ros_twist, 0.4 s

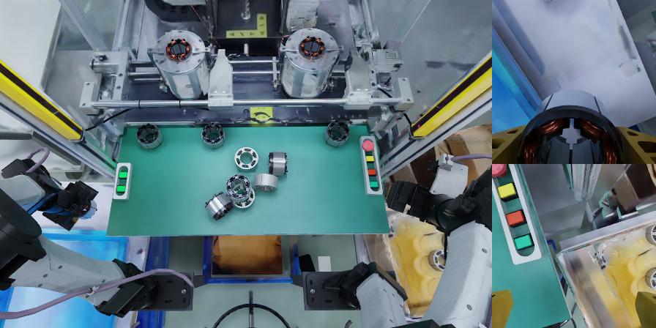R 185 -373 310, 40 -12 -91, -31 -95 -1, 86. L 207 451 156, 10 13 -99, 86 -51 2, 59. Camera 45 -3 944, 34 1 -94, -1 -100 -1

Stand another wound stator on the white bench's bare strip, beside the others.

right_twist: {linear: {x: 0.022, y: 0.034, z: 0.038}, angular: {x: -0.01, y: -0.03, z: -0.01}}
right_gripper: {position: 0.086}
left_twist: {linear: {x: 0.045, y: 0.064, z: -0.118}, angular: {x: 0.00, y: 0.02, z: 0.26}}
left_gripper: {position: 0.019}
